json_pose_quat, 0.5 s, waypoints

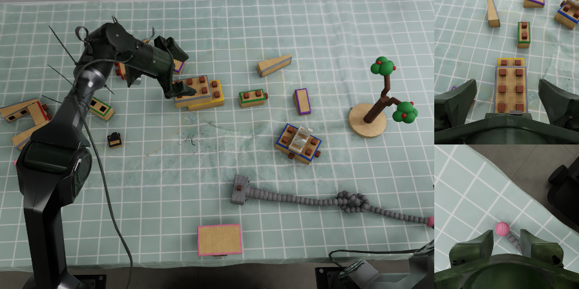R 131 -509 63, 0 -1 -100, -61 79 -1, 35. L 488 47 120, 15 -63 -76, -98 -19 -4, 89. Camera 3 -12 856, 38 -1 -93, -3 -100 0
{"right": {"position": [0.131, -0.509, 0.063], "rotation": [0.003, 0.322, -0.947, 0.006], "gripper": 0.035}, "left": {"position": [0.488, 0.047, 0.120], "rotation": [0.206, 0.718, -0.604, 0.278], "gripper": 0.089}}

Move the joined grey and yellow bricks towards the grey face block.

{"right": {"position": [0.131, -0.507, 0.062], "rotation": [0.001, 0.320, -0.948, 0.001]}, "left": {"position": [0.487, 0.046, 0.113], "rotation": [0.214, 0.719, -0.601, 0.275]}}
